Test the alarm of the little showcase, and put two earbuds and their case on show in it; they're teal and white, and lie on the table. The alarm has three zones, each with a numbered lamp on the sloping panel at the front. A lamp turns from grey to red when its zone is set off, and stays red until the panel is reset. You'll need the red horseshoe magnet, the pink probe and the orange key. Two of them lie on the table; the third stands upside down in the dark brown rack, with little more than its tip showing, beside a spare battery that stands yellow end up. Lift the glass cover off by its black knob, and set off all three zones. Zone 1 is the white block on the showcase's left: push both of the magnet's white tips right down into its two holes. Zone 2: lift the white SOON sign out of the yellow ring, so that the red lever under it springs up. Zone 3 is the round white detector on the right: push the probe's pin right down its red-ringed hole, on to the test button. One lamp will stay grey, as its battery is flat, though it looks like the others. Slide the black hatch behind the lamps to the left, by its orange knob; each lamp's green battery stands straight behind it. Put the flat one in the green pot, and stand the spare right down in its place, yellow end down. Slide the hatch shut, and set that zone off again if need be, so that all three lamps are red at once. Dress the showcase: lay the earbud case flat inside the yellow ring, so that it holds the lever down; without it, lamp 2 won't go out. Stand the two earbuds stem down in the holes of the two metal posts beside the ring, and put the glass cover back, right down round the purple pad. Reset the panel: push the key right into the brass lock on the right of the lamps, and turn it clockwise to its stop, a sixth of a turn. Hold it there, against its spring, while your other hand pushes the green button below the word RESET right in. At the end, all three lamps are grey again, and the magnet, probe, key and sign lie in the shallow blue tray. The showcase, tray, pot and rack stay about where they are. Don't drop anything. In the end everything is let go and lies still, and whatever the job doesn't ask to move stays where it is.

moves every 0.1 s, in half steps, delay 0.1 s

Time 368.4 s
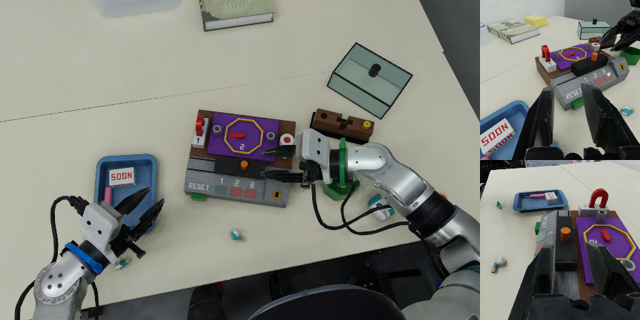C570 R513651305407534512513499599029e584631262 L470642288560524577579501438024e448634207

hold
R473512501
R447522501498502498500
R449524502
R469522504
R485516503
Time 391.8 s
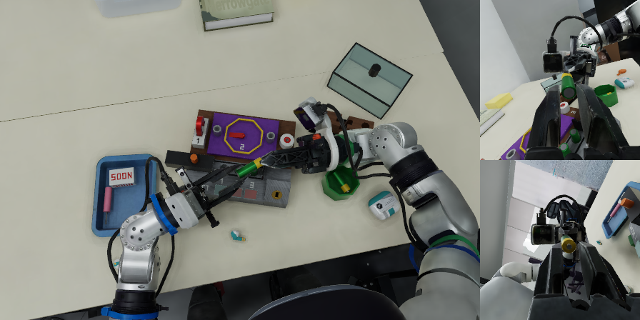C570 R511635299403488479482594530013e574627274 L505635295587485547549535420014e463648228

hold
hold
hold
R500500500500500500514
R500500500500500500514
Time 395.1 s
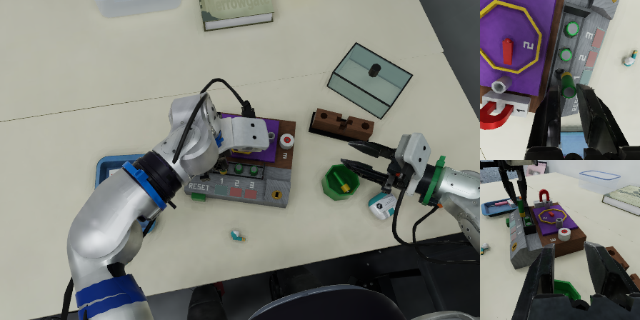C570 R548643307415526546547499588026e599621241 L496652304517599498508497400013e466604267

L500488510504496499490
L500490508
L501492506
L500496502
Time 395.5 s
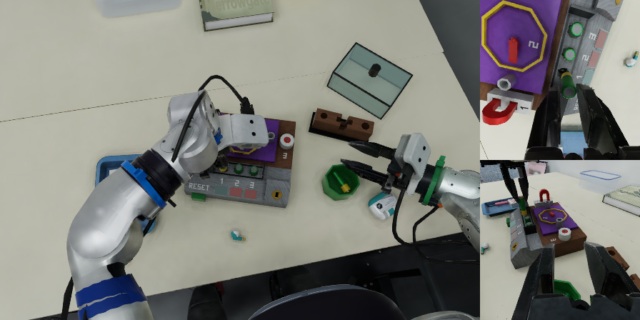C570 R548643307415526545547499588026e599621241 L496651305518598500510498401013e466604267

hold
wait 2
L502502502504500501490
L504504503506500501490
L502510502
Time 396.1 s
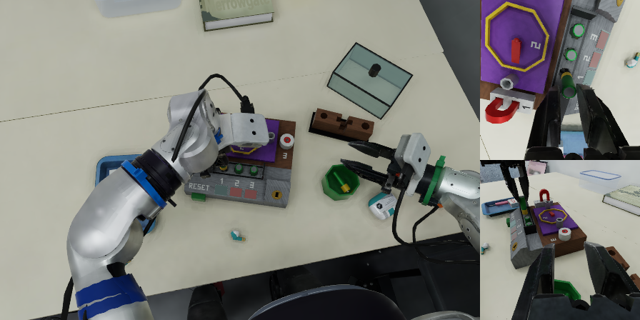C570 R548643307415526545547499588026e598621241 L496650306518598501510500401013e466604267

L500518500
L496518499
L498512498
L498506500
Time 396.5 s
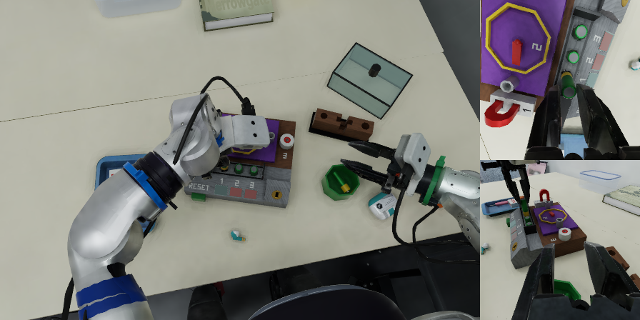C570 R548643307415526545547499588026e598621241 L496652306518598503511501401013e465605267

L498506498
L498506498
L498506498
L498504500
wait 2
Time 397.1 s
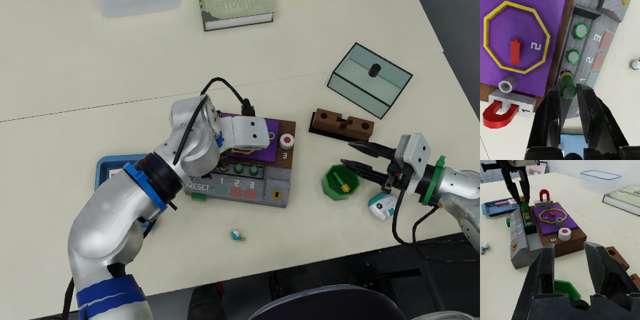C570 R548643307415526545547499588026e598621241 L496652306517598503511501401013e465605267

hold
L500504500
L500504498
L500506498
L500506500
L500508500
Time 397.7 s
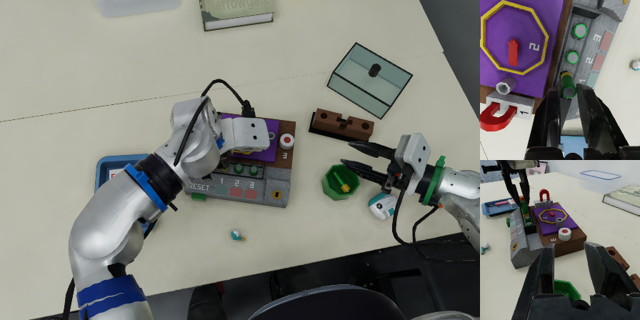C570 R548643307415526545547499588026e598621241 L496653306517598503510501401013e465606267

L500508502
L500512500
L500516500
L500514500e502496500
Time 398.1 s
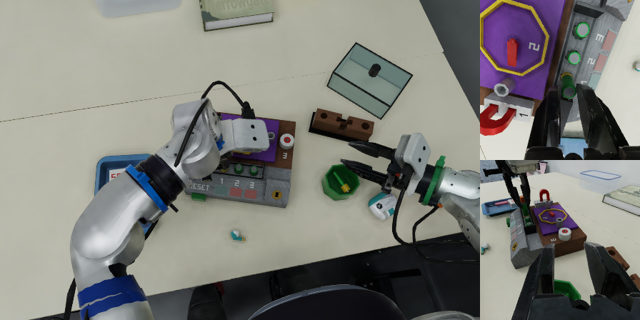C570 R548643307415526545547499588026e598621241 L496655306517598503511501401013e465606267

L500512500e502496500
L501514496
L500508500
L500512498
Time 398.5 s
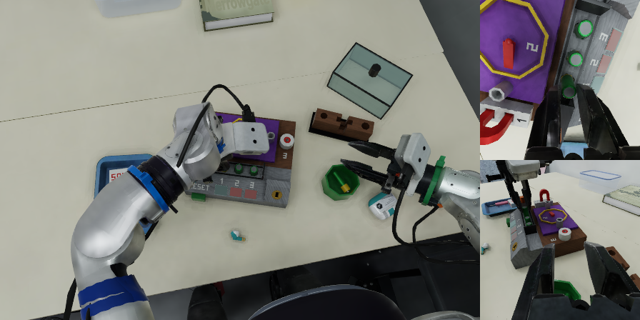C570 R548643307415526545547499588026e598621241 L496657306517599503510502401013e466607267

L500516498
L500514498
L500512498
L500514498
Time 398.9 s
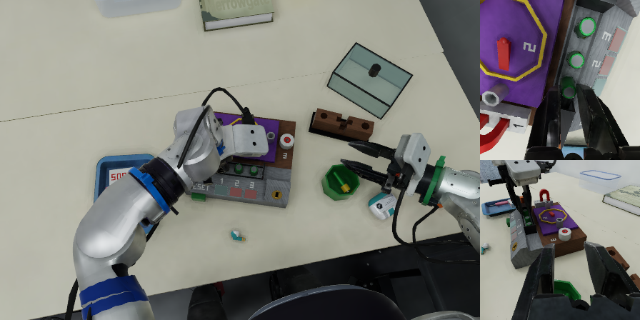C570 R548643307415526545547499588026e598621241 L496659306517598503510502401013e466608267

L500512498
L500508498
hold
hold
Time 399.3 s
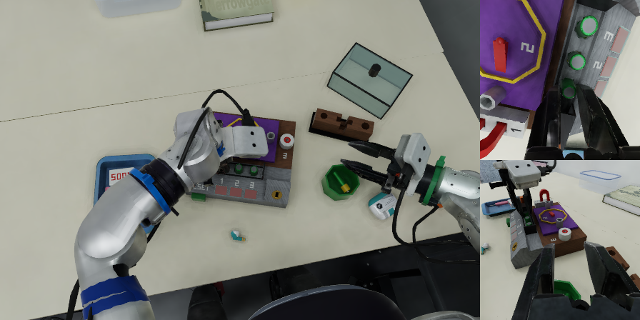C570 R548643307415526545547499588026e598621241 L496661306517598503510501401013e466609267

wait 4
L500502500500500502514
L500502500500500502506
hold
L500496500
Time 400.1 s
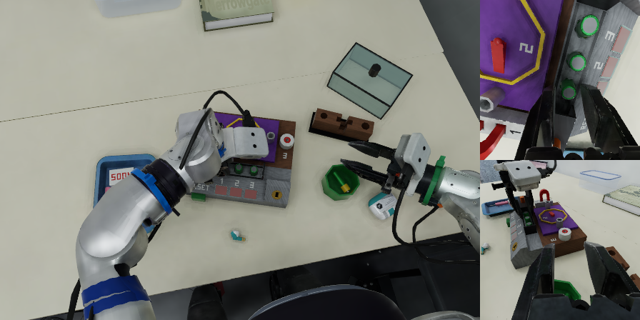C570 R548643307415526545547499588026e598621241 L496661306517599503510501401021e466609267

L500488500
L498480500
L496464501
L496450501
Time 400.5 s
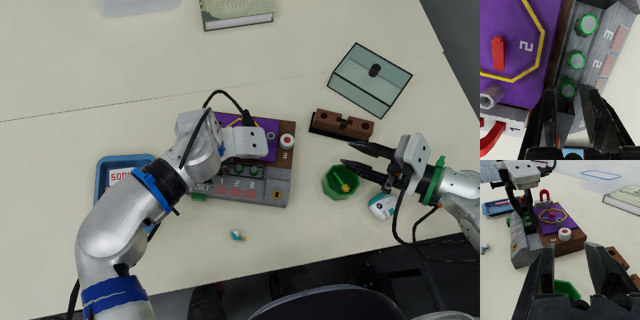C570 R548643307415526545547499588026e598621241 L496660306516599503511501401019e465608267

L492444498508498483500
L487442493515496468500
L476442489523490448500
L472444486528488434500
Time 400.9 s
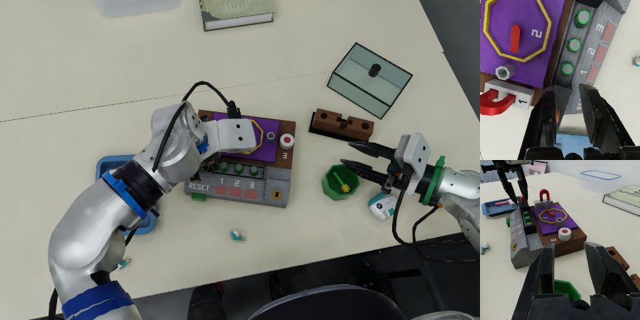C570 R548643307415526545547499588026e598621241 L492652305526596508515504401019e458606262

L466450487532482425500
L467452491535480421500
L467460499534474423500
L464464507534470425500
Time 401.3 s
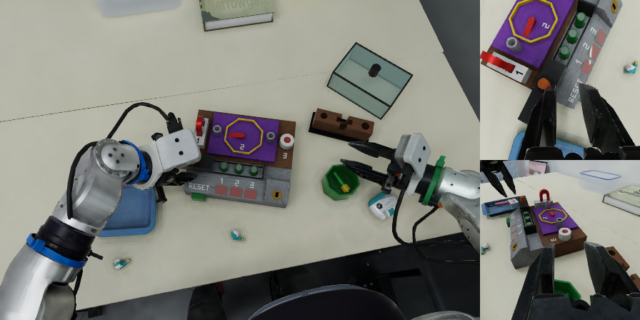C570 R548643307415526545547499588026e598621241 L483650300560576526532506406019e444614246

L467478513533466431500
L466490517529464437500
L479494520524472454500
L490496520519480469500
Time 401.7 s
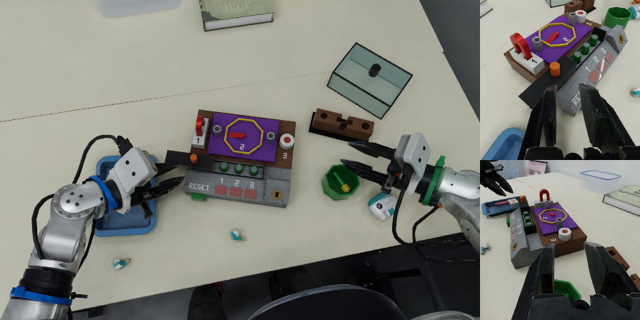C570 R548643307415526545547499588026e598621241 L477651301575545548553501415019e441622233

L495492515511488484500
L497492505506494491500
L500490502
L500492500
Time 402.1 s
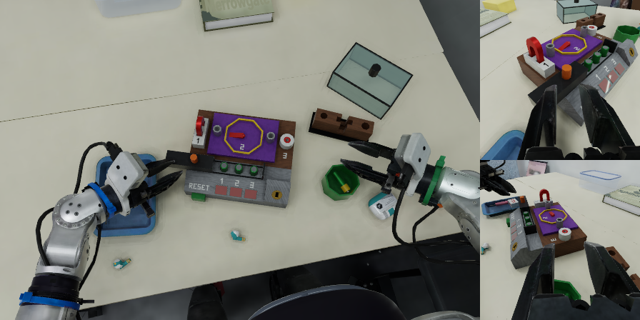C570 R548643307415526545547499588026e598621241 L476652303575535556559501420019e442626232

L500494500
L502494500
L502494498
hold
hold
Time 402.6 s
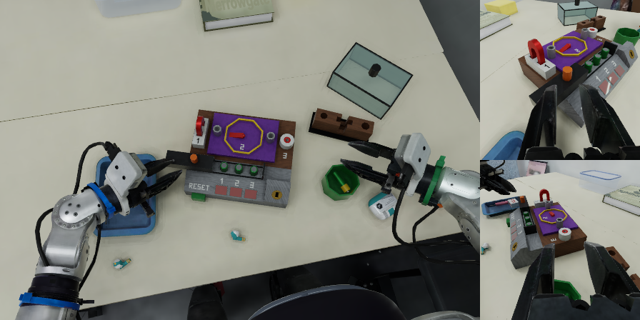C570 R548643307415526545547499588026e598621241 L476651303576533556560501420019e442626231

hold
hold
hold
L519512516500500502510
L540526533498500502510
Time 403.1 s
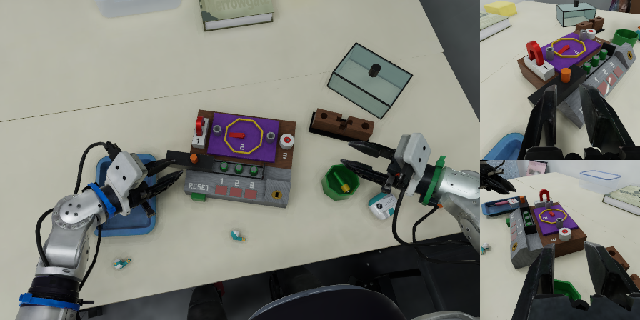C570 R548643307415526545547499588026e598621241 L477651303576533556560501420021e443627232

L542528533497500504506
L528526522
L512516511
L512510509
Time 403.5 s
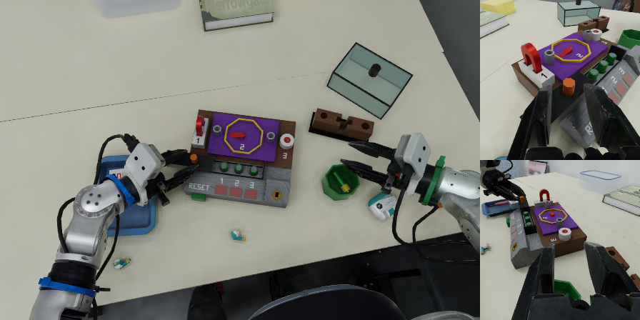C570 R548643307415526545547499588026e598621241 L482654308575533557560500420028e445629236

L507506504
L507502504
L505502503
L504502501
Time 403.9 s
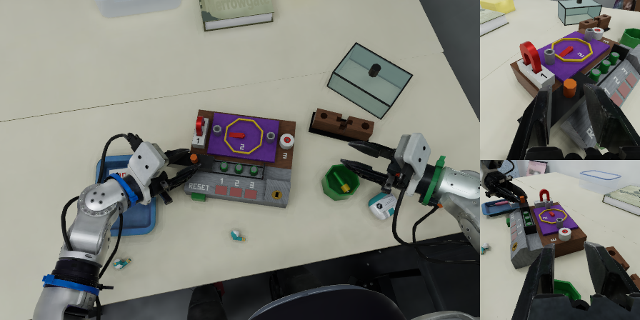C570 R548643307415526545547499588026e598621241 L483655308575534557560500420028e446630237

L504500501
L506500501
L504500501
hold
L502500500500500500471
L502500500500500500471
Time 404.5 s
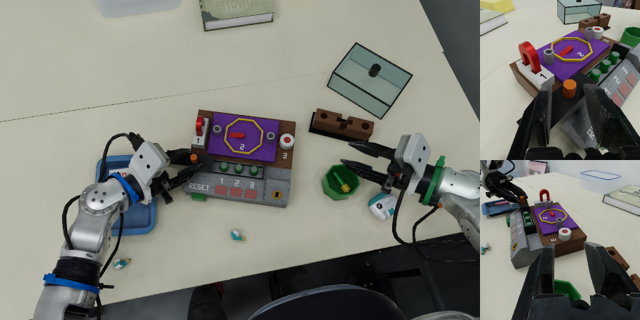C570 R548643307415526545547499588026e598621241 L483655308575534556560500420022e446630237

L502500500500500500484
L500500502500500500489
L500500502500500500489
L500500502500500500489
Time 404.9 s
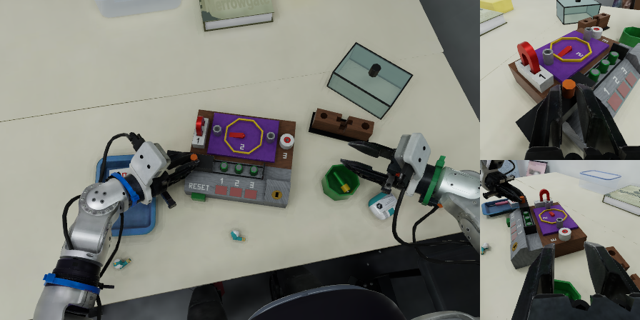C570 R548643307415526545547499588026e598621241 L483655308575534556559500420012e446630237

L510500500
L523500499
L548500494
L565500491
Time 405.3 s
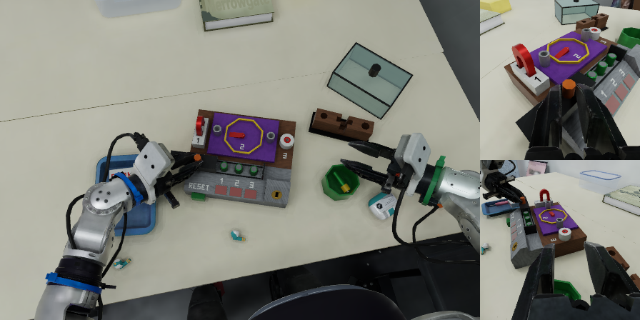C570 R548643307415526545547499588026e598621241 L486655308576535555559500419012e446630237

L580500488
L584502487
L574502489
L561502490
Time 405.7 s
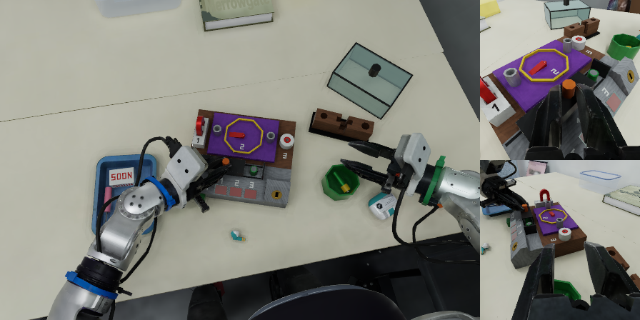C570 R548643307415526545547499588026e598621241 L499655306576535555559500419012e448632238

L540502494
L526502495
L511502498
L506502499
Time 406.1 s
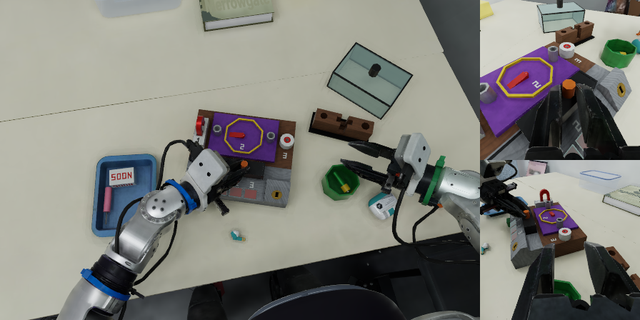C570 R548643307415526545547499588026e598621241 L506655305576534556559500420012e450634239

L505502497
L504502499
L506502499
L504502499
L505502497
L504502499
L505500497500500498516
L505500497500500498516
L505500497500500498513
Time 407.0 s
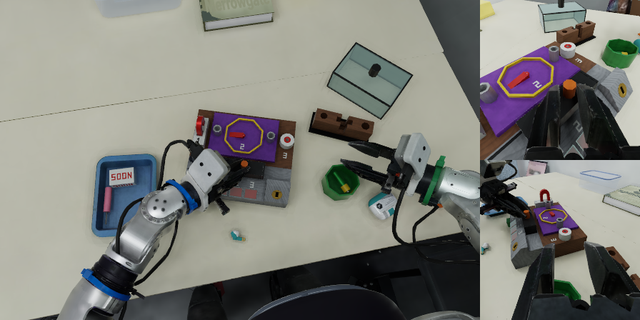C570 R548643307415526545547499588026e598621241 L506655305575534557560500420019e450634239

L503500495
L496494491
L490488488
L479478483
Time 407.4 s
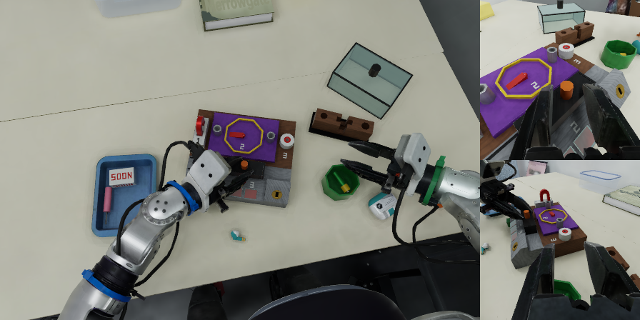C570 R548643307415526545547499588026e598621241 L506654304575534557560501420026e450634238

L472470480496498499500
L459464490491480504500
L453460500486462507500
L446464515480446510500
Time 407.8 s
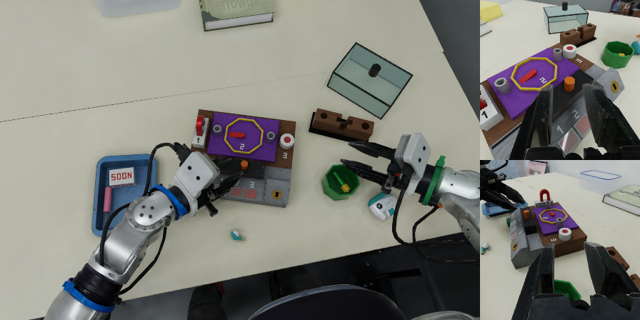C570 R548643307415526545547499588026e598621241 L501649303570537561565501424026e446630236

L441470527475438511500
L441480537475436511500
L445490540473436511500
L452502545473440511500
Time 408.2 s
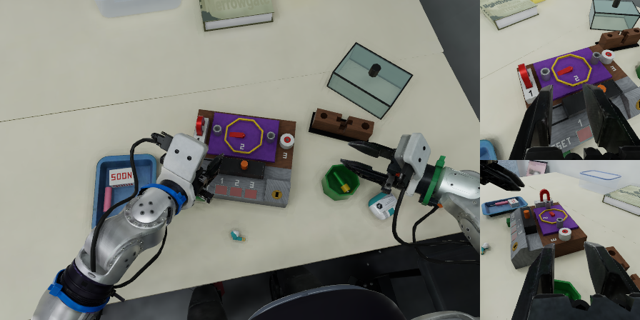C570 R548643307415526545547499588026e598621241 L492644308542549576588499452026e446627240

L453510549473442513500
L463516541478456510500
L471520531482470507500
L480516516491484504500
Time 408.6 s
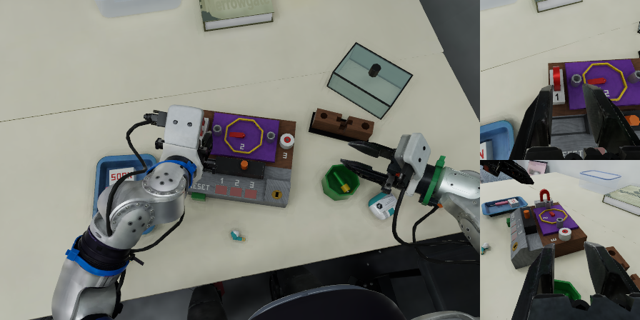C570 R548643307415526545547499588026e598621241 L486644317515560579598500481026e452627250

L490508508495492503500e511504508
L498502502
hold
L491500502
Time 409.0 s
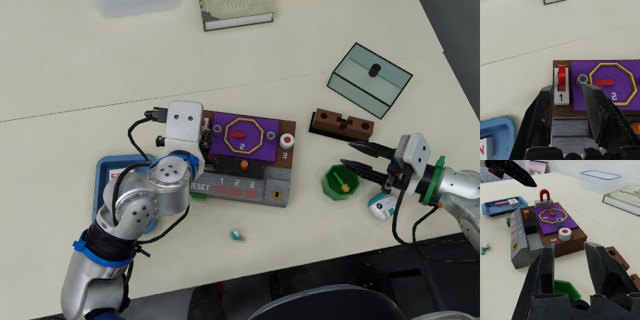C570 R548643307415526545547499588026e598621241 L486645318512563577599501484026e454628251

L494502501
L496502501
hold
hold
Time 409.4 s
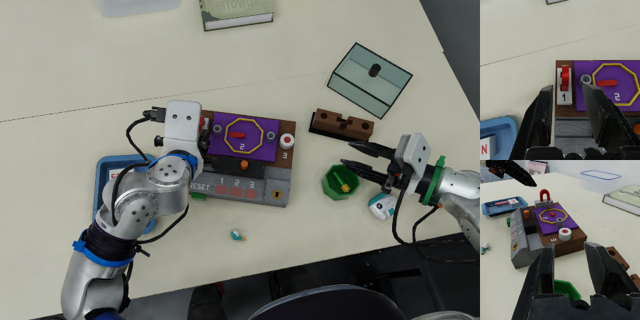C570 R548643307415526545547499588026e598621241 L485645318510563577599502486026e454628252

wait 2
L501518523500504498500
L505536546498506498500
L505536546
L505526534
L502512519
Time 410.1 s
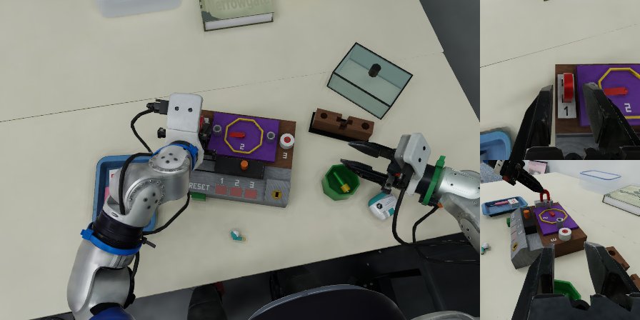C570 R548643307415526545547499588026e598621241 L485651324512564576599500484026e456627254

L503504513
L504498509
L507496506
L507494504
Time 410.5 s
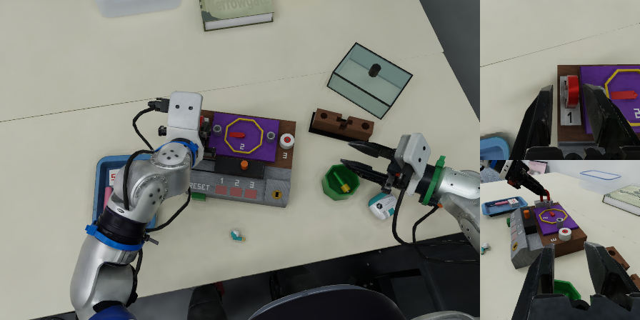C570 R548643307415526545547499588026e598621241 L485653326512564576599500484026e457627254

L507492504
L507492504
L507492504
L505496503
